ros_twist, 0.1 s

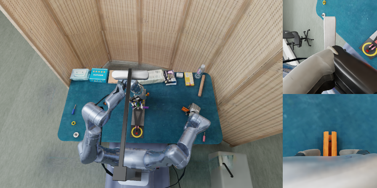R 444 -430 36, 25 43 -87, 86 -51 0, 36, tips -10 100 122, -23 126 146, -29 85 92, -45 83 82, -60 78 70. L 333 35 399, -37 60 -71, 38 -60 -71, 19, tips -3 95 111, 16 112 142, 19 65 66, 34 65 59, 50 71 53. Camera -83 -48 1322, 46 2 -89, 5 -100 0

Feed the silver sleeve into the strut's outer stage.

right_twist: {linear: {x: 0.015, y: 0.017, z: -0.031}, angular: {x: 0.01, y: -0.02, z: -0.01}}
right_gripper: {position: 0.042}
right_thumb: {thumb_x: 0.000, thumb_y: 0.000, thumb_z: 0.000}
right_index: {index_x: 0.000, index_y: 0.000, index_z: 0.000}
right_middle: {middle_x: 0.000, middle_y: 0.000, middle_z: 0.000}
right_ring: {ring_x: 0.000, ring_y: 0.000, ring_z: 0.000}
right_little: {little_x: 0.000, little_y: 0.000, little_z: 0.000}
left_twist: {linear: {x: 0.000, y: 0.000, z: 0.000}, angular: {x: 0.00, y: 0.00, z: 0.00}}
left_gripper: {position: 0.000}
left_thumb: {thumb_x: 0.000, thumb_y: 0.000, thumb_z: 0.000}
left_index: {index_x: 0.000, index_y: 0.000, index_z: 0.000}
left_middle: {middle_x: 0.000, middle_y: 0.000, middle_z: 0.000}
left_ring: {ring_x: 0.000, ring_y: 0.000, ring_z: 0.000}
left_little: {little_x: 0.000, little_y: 0.000, little_z: 0.000}
